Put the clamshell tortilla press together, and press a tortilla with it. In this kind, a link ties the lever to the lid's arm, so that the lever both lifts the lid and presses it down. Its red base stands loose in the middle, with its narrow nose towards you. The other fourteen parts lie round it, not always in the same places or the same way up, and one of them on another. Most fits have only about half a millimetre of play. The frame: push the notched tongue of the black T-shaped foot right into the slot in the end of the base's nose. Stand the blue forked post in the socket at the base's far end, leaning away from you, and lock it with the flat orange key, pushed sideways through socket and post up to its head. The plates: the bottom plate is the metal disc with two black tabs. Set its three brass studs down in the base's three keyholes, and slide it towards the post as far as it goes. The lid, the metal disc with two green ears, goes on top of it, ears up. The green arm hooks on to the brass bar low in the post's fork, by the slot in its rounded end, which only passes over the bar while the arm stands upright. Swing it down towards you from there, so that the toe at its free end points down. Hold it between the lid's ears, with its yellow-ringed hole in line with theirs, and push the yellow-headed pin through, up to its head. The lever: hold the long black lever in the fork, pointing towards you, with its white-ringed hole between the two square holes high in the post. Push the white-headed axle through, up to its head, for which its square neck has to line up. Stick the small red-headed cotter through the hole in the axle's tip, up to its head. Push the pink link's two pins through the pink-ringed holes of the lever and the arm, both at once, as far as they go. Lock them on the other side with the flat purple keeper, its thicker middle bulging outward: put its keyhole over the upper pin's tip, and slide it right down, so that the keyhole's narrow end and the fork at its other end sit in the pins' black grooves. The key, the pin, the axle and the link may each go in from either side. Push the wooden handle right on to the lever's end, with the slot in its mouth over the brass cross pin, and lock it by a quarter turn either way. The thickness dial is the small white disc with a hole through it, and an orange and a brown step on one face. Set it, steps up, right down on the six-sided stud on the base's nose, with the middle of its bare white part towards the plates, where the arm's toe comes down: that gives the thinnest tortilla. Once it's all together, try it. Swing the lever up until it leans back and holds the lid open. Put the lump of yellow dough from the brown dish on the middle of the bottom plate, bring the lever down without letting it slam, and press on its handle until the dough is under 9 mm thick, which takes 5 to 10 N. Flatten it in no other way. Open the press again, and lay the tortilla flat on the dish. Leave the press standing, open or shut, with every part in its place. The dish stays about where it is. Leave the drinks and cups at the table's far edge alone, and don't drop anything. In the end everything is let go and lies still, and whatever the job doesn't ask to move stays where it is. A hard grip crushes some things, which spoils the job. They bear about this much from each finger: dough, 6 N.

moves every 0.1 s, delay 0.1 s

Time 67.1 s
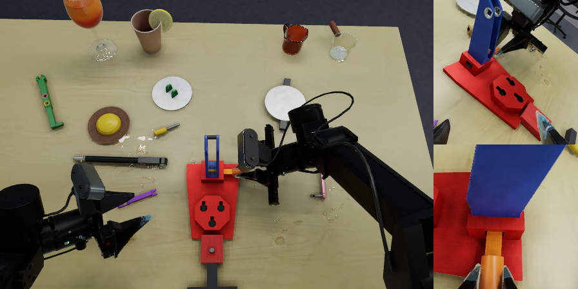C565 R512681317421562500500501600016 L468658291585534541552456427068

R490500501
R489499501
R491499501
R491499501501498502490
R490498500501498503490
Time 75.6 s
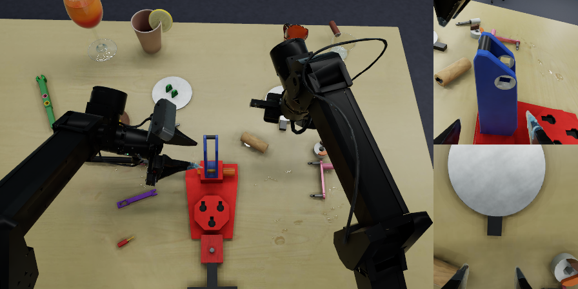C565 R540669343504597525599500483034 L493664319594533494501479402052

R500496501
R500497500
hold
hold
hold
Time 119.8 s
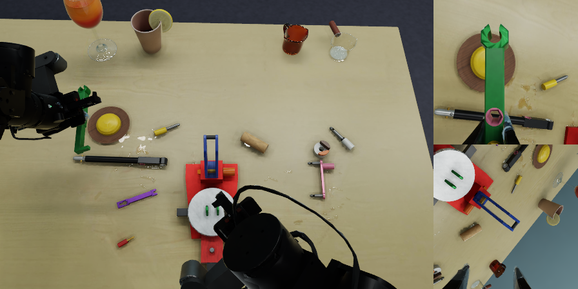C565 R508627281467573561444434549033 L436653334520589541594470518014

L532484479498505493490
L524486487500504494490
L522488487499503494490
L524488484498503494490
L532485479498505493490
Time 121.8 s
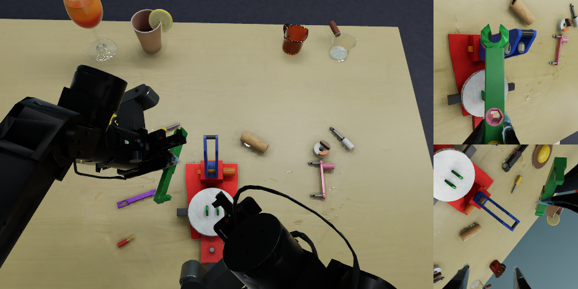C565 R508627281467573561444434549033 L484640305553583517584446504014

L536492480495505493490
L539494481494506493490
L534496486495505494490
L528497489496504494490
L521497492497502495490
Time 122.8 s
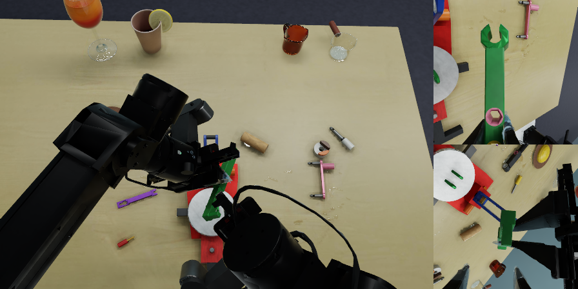C565 R508627281467573561444434549033 L506640297562579503579438502014

L511497500499501497490
L511497500499502497490
L511498500499502497490
L508498499499501497490
L505497499
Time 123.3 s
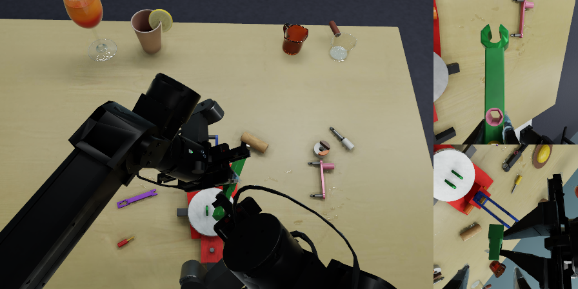C565 R508627281467573561444434549033 L510640297563578501578437502014

L503496500
L503496500
L503496500
L503496500
L502497500
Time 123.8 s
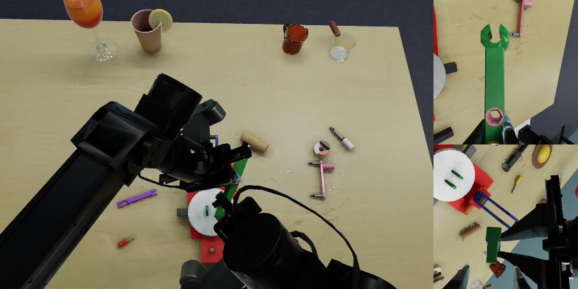C565 R508627281467573561444434549033 L510640297563577501577437502014

L501498500
hold
hold
hold
R497507506
R494512510
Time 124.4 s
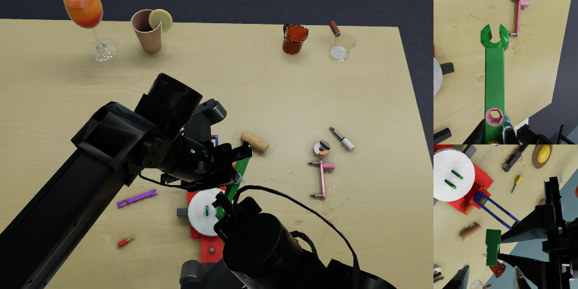C565 R508627281467573561444434549033 L511640297564577501576436502014

R493514511500499499500
R494512509
R495507505
R495506503
R496506504
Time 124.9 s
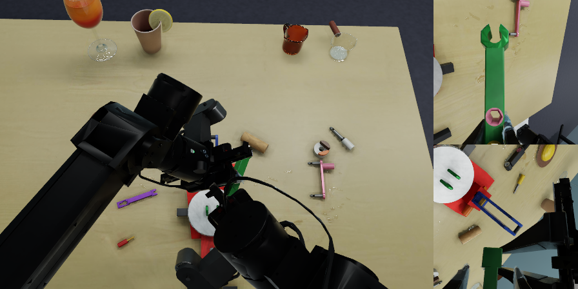C565 R507631285469573561443434549033 L511640297564576501576436502014

R496507505
R495507504
R495507504
R496506504
R497504502
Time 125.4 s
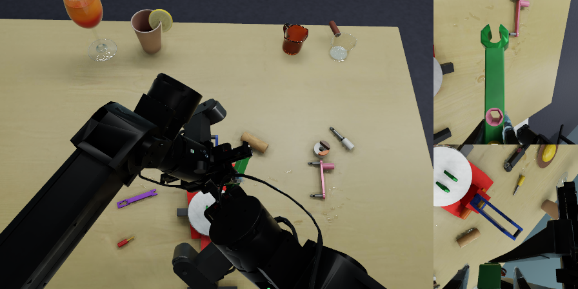C565 R505634287469573561443434549033 L511640297564576501576436502014

R498502500
R498502499
R498502499
R498501500
hold
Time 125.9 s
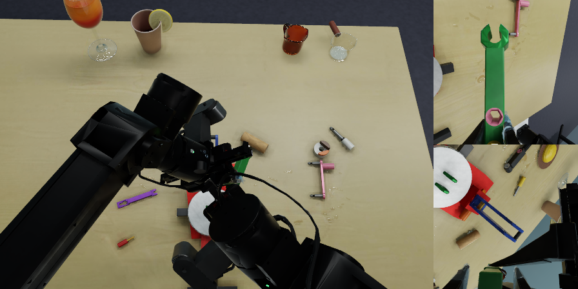C565 R505635287468573561443434549033 L511640297564576501576436502014

R499500500500499500468
R500500500500499500468
R500501500500500500481
R500500500500500500489
R500500500500500500489
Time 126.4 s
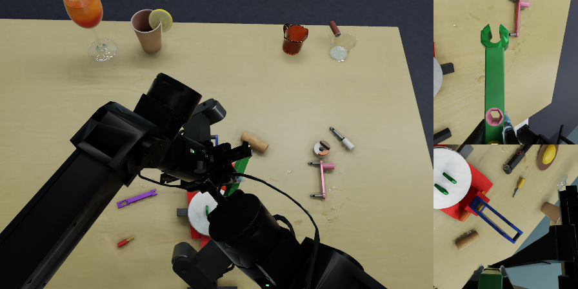C565 R505635287468573560443434549012 L511640297564576501576436502014

R500500500500500500489
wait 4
L500500500500500500514
L500499500500500500514
L500499500500500500512
hold
hold
hold
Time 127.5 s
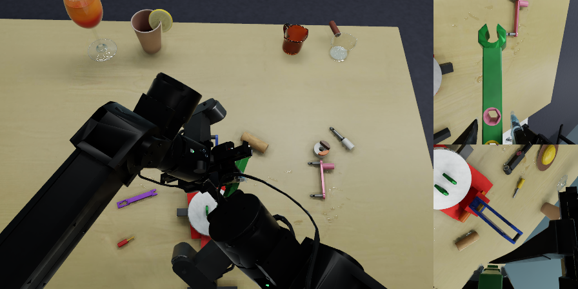C565 R505635287467573560443434549012 L511639297565576501576435502026

hold
L498499501
L497498503
L493494507
L490492510
R500500500500501501490 L486490512
R500499501499502502490 L484489512500501500500
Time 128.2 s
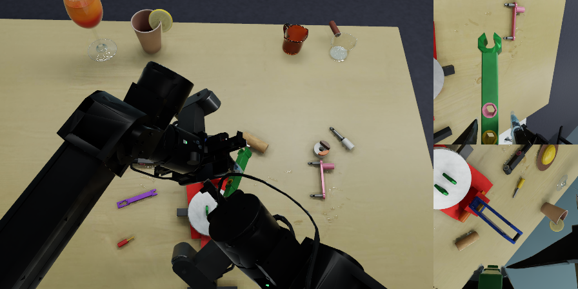C565 R505635287468573560443434549012 L508635300565576502576435501026

R500498504498507505490 L481490509502504499540
R499496506497511507490 L480493506504506497540
R499496504497508505490 L478497502507510494532
R501497503499505502490 L477498500511512492513
R502499501 L477497500515513490500
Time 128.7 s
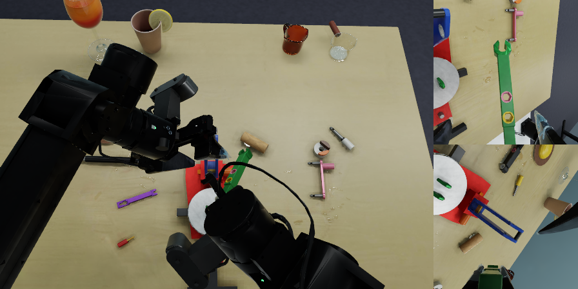C565 R504634289468573560451433555012 L499631303568573501573432493067

R502499501 L478498501517513489500
R502499501 L479503501518512489500
R502499501 L479506501518512489500
R501497504498507505490 L480509501519511489500
R500495508496514509490 L479512501519511490500
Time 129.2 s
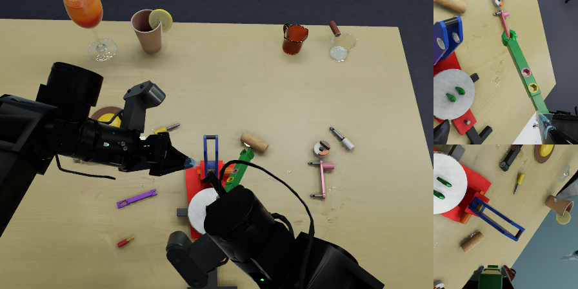C565 R504634289469573561452433557012 L487633301579562505559427465069

R499494510495518512490 L480517501520510490500
R500496510495519512490 L480520501521509490500
R500496510495519512490 L480523501521508491500
R500495510495519513490 L480523501522508491500
R500495510495519513490 L480526501522507491500
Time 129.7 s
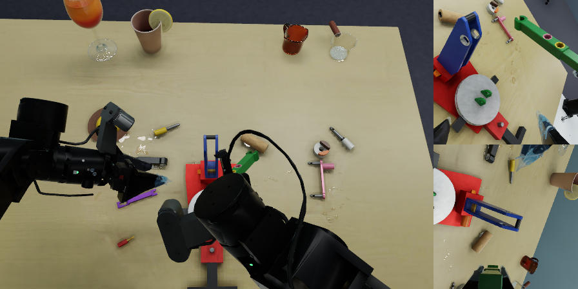C565 R503632293473573563481432571012 L477643301586549510545434439069

R500495510495519513490 L480528501522507491500
R501497506497513508490 L488517501516505494500
R501498506498513508490 L489517501516504494500
R500497507497514509490 L486525500517504493500
R499497507498511508490 L488521500512503495500
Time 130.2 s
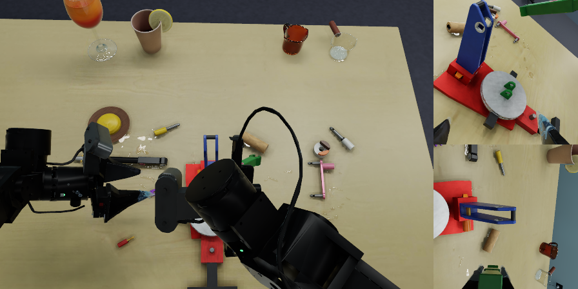C565 R503630297477573564509436576012 L469654300591538516535450421069

R500496507498513509490 L495509501507502497500
R500495508497516510490 L501499500504502498500
R500495510497518512490 L502500499
R501495510497519513490 L501501498
R501496510497519513490 L501501498
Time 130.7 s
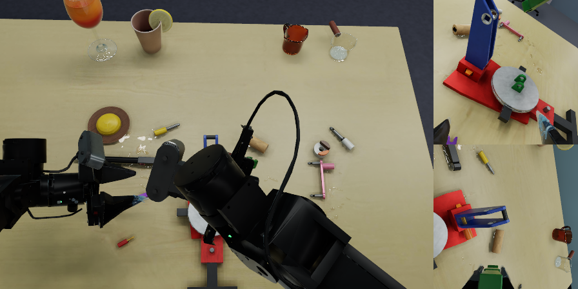C565 R502628301481573566535443574012 L467658301592535518533457416069

R500495510498520513490
R500495510498519513490
R500495510498519513490
R501495510498519513490
R501495510498520513490
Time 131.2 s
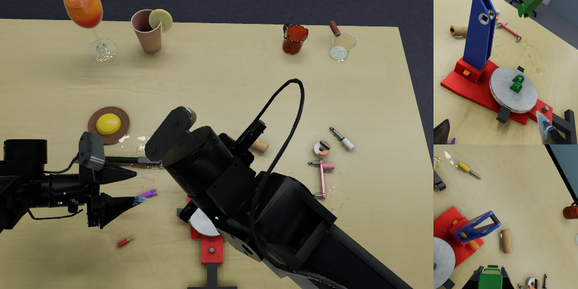C565 R501626305486572568566456561012 L467658300593534517532456416069

R501495510499519513490
R501495510499519513490
R501495510499519513490
R501495510499520513490
R502496509500519513490
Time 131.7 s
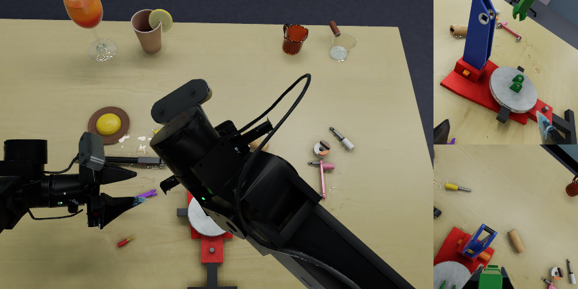C565 R500624310491572569588473540012 L467658300593534517532456416069

R502496509500519513490
R502495509500518512490
R502495509500517512490
R502498508500515510490
R502499508501514509490
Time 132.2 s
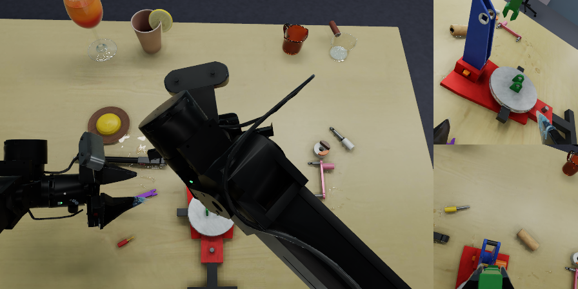C565 R499622314495571570599492515012 L467658300593534517531456416069

R502503505501510506490
R502505503501507504490
R502506503501505502490
R502502503501503502490
R502498502
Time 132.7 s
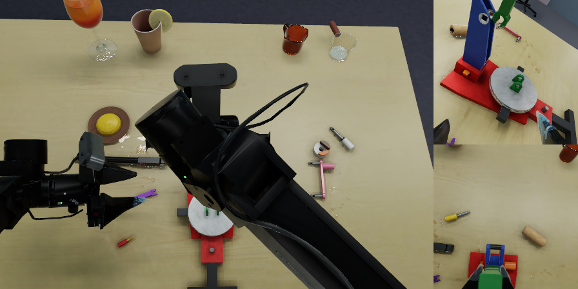C565 R498624316498572570600500503012 L467658300593534517531456416069

R502497501
R501497500
R501497500
R501497500
R501496500
R501497500
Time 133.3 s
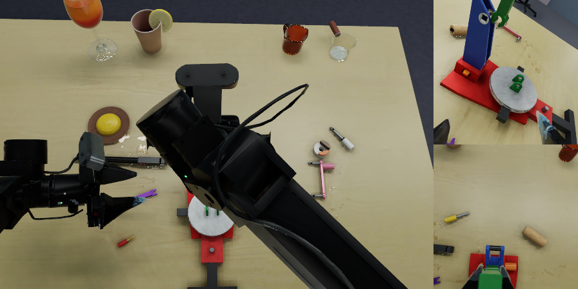C565 R499625316498571570600500502012 L467658300593534517531456416069

hold
hold
hold
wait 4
R500502500500501500490
R500503500
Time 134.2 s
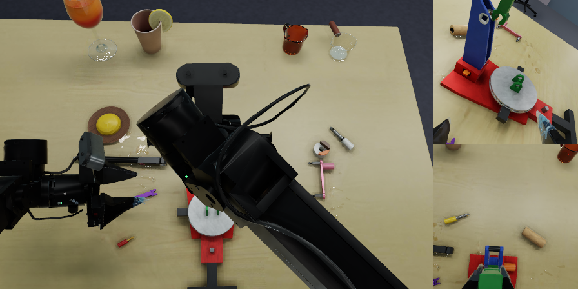C565 R499624316498571571600500502012 L467658300593534517532456416069

R500506500
R500508500
R500506500
R500506501
R500507500
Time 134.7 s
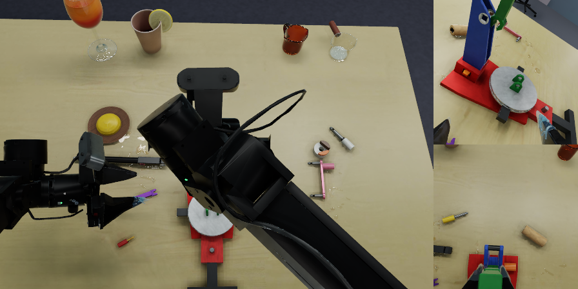C565 R499626316499571570600500501012 L467658300593534517532456416069

R500507500
R500507501
R500507501
R500507501
R500507501
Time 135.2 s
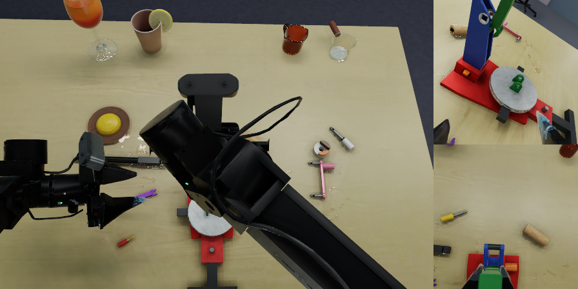C565 R499630316499571571600500501012 L467658300593534517532456416069

R500507500
R500506500
R500507501
R500507501
R500507501
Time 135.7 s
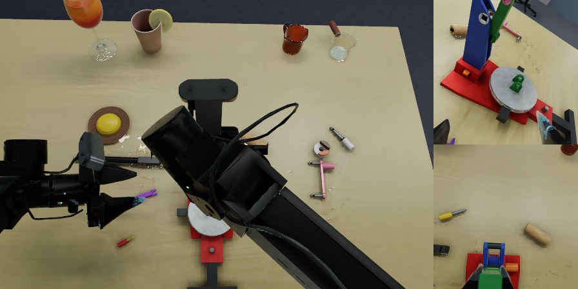C565 R499633316499571571600500501012 L467658300593534517532456416069

R500507501
R500507501
R500507500
R500507500
R500507501
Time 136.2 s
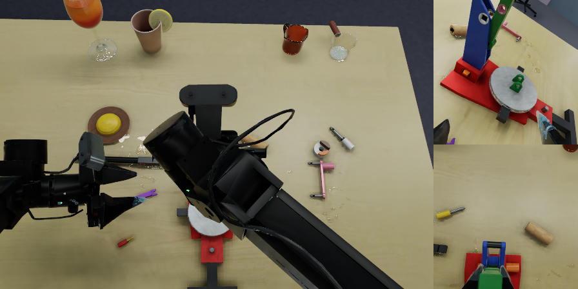C565 R499636316499571571600500501012 L467658300593534517532456416069

R500506501
R500507500
R500508500
R500507500
R500507501
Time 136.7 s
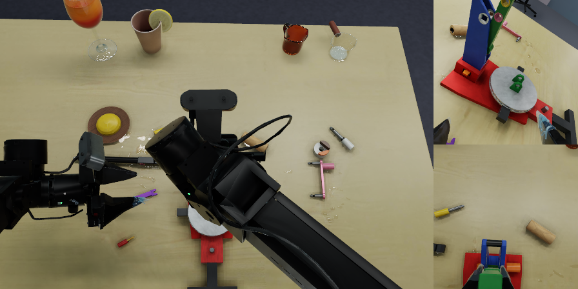C565 R499639316499571571600500501012 L467658300593534517532456416069

R500508501
R500507500
R500507500
R500510500
R499510500
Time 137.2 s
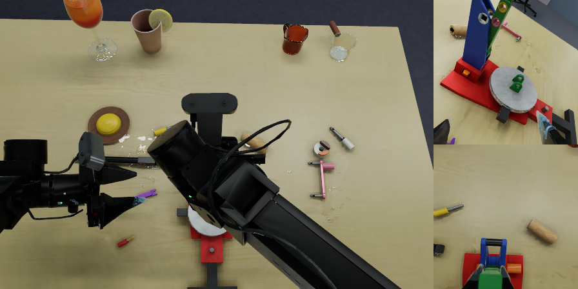C565 R499640316499570571600501501012 L467658300593534517532456416069

R499512501
R499514500
R499514500497499499490
R498514499496499499490
R498515498496499499490
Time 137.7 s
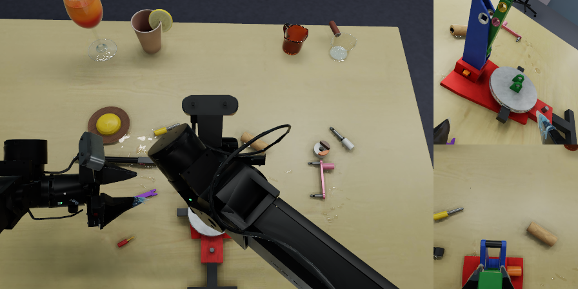C565 R499640317499568573600501500012 L467658300593534517532456416069

R498514498496499499490
R499514499496499499490
R499514499496499499490
R499514498496499499490
R500500500500500500490
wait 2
R501502500
hold
R500501499
R500502499
R500502499499499499490
R500503499
R500505499
R501506499
R501506499
R500507498
R500509498
